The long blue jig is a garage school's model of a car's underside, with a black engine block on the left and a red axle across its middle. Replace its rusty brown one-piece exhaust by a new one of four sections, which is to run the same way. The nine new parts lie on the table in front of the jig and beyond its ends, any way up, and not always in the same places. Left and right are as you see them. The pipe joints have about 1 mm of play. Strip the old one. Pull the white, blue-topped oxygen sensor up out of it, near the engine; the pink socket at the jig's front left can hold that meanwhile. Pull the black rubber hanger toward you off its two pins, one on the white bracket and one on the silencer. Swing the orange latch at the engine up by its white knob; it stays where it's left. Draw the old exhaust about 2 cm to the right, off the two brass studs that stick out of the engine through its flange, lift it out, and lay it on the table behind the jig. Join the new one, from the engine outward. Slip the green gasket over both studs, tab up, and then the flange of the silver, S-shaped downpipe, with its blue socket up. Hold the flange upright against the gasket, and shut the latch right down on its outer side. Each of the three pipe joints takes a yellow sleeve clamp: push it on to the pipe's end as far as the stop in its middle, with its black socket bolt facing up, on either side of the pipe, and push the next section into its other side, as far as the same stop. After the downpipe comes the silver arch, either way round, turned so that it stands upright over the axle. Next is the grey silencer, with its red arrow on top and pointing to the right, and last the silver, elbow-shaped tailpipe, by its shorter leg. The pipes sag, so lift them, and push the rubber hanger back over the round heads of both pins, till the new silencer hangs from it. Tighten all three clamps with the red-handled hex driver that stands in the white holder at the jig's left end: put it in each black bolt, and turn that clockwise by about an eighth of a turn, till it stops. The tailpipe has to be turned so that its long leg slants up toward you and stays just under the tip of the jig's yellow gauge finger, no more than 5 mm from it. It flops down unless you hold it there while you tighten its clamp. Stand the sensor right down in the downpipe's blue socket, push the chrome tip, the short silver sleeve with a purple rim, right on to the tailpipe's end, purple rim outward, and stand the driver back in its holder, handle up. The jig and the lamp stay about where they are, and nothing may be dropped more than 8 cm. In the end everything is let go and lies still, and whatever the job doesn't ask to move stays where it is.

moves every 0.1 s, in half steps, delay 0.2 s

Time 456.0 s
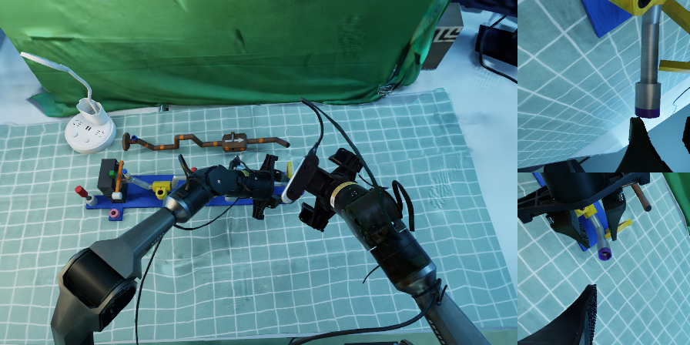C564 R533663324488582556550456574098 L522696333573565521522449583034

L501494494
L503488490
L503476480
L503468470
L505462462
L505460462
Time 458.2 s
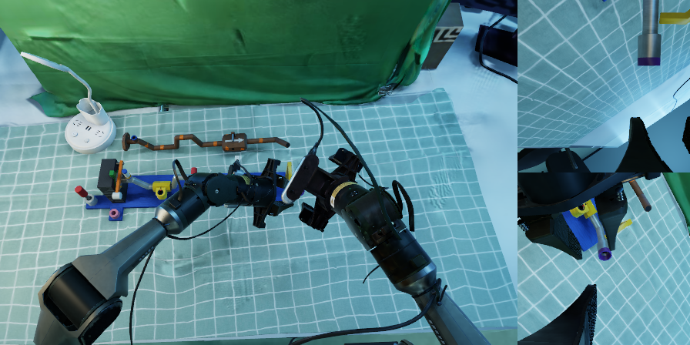C564 R533663324488582556550456574098 L522686325573565521522449583034

hold
hold
hold
hold
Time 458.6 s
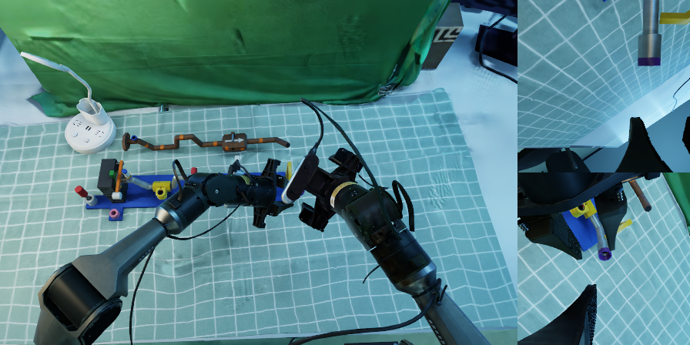C564 R533663324488582556550456574098 L522686325573565521522449583034

hold
hold
hold
hold
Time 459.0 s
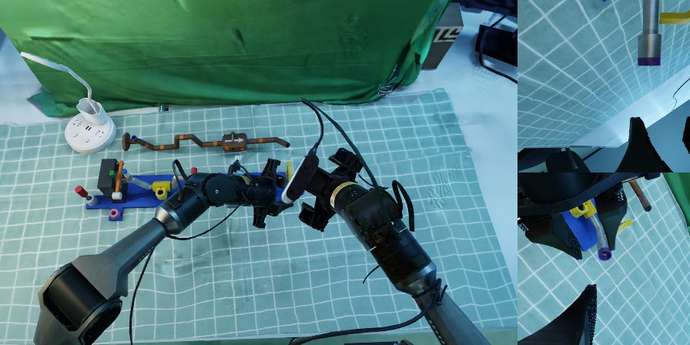C564 R533663324488582556550456574098 L522686325573565521522449583034

done
